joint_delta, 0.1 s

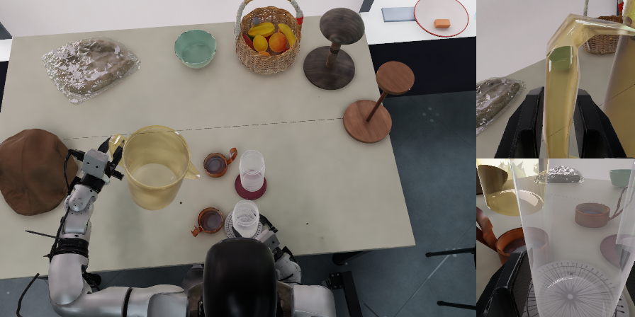R joints 23 -1 13 -16 -6 -17 31, 214 -13 60, 78 63 -1, 63 -78 0, 64. L joints -22 93 -26 6 -82 -13 -22, 375 289 232, 93 -34 -13, -36 -91 -22, 21. Camera -3 -5 1077, 36 1 -93, -2 -100 -1

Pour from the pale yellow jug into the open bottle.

R503499498493502512501459 L504562527371550441569479
